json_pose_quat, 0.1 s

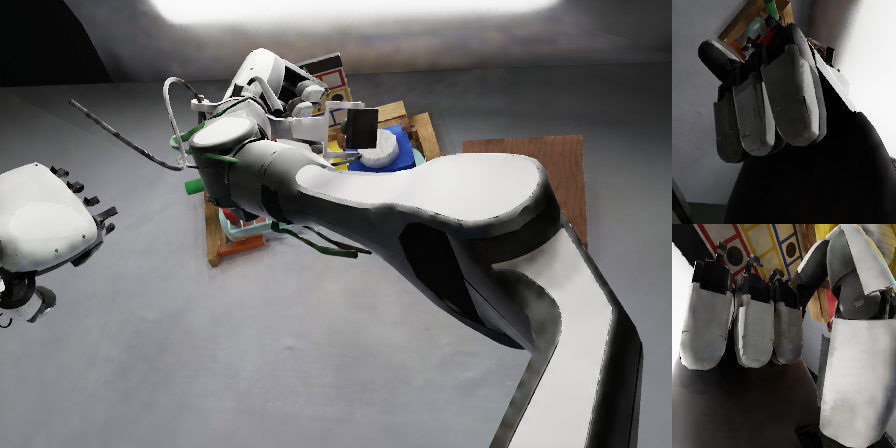R 564 72 81, 2 0 -100, -85 -52 -2, 0, tips 40 86 64, 41 61 70, 22 76 5, 36 77 -8, 48 76 -26. L 361 281 130, -2 -12 -99, 93 -38 3, 31, tips 37 -96 66, 37 -37 68, 23 -70 6, 37 -68 -8, 51 -65 -21. Camera 6 -211 719, 56 29 -77, 20 -96 -22
{"right": {"position": [0.564, 0.072, 0.081], "rotation": [0.005, -0.872, 0.489, -0.011], "gripper": 0.000, "thumb": [0.040, 0.086, 0.064], "index": [0.041, 0.061, 0.070], "middle": [0.022, 0.076, 0.005], "ring": [0.036, 0.077, -0.008], "little": [0.048, 0.076, -0.026]}, "left": {"position": [0.361, 0.281, 0.130], "rotation": [0.045, 0.829, 0.556, -0.043], "gripper": 0.031, "thumb": [0.037, -0.096, 0.066], "index": [0.037, -0.037, 0.068], "middle": [0.023, -0.070, 0.006], "ring": [0.037, -0.068, -0.008], "little": [0.051, -0.065, -0.021]}}

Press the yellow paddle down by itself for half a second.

{"right": {"position": [0.563, 0.065, 0.100], "rotation": [0.001, -0.872, 0.489, 0.001]}, "left": {"position": [0.384, 0.266, 0.126], "rotation": [0.067, 0.802, 0.591, -0.053], "gripper": 0.000, "thumb": [0.037, -0.082, 0.061], "index": [0.036, -0.049, 0.063]}}
